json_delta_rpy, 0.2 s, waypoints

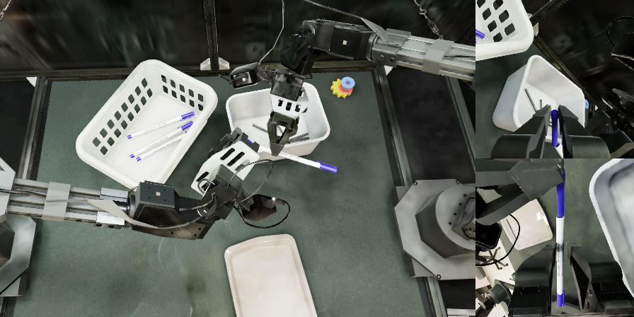R 138 -117 156, -52 27 -81, 77 -28 -58, 8. L 163 -44 171, 81 -31 -50, 24 -61 76, 6. Camera -154 -27 796, 40 -2 -92, -5 -100 1

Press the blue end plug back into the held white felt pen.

{"right": {"position": {"x": 0.1, "y": 0.1, "z": 0.0}, "grip": 0.00}, "left": {"position": {"x": -2.1, "y": -1.0, "z": 1.3}, "rotation": {"roll": -3.5, "pitch": 1.2, "yaw": 1.6}, "grip": 0.00}}
